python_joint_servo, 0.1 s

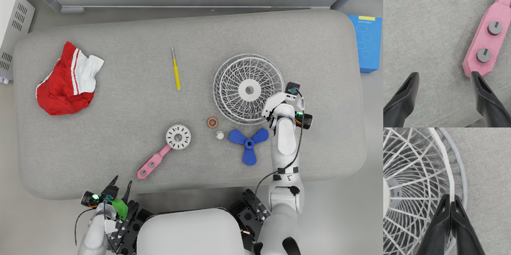R joints -33 -26 2 19 23 -19 57, 366 -298 100, 57 -24 -79, -37 -93 1, 3. L joints 25 39 -10 -20 -26 -8 13, 176 190 58, 70 -38 -61, -46 -89 3, 41. Camera 259 -16 1167, 5 -1 -100, -12 -99 1
right.servo_j([-0.580, -0.445, 0.043, 0.340, 0.400, -0.334, 0.998])
right.gripper.move(0.003)
left.servo_j([0.442, 0.687, -0.182, -0.343, -0.453, -0.135, 0.227])
left.gripper.move(0.041)

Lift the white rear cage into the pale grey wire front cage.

right.servo_j([-0.600, -0.437, 0.046, 0.404, 0.409, -0.313, 0.957])
right.gripper.move(0.000)
left.servo_j([0.442, 0.689, -0.181, -0.344, -0.455, -0.135, 0.229])
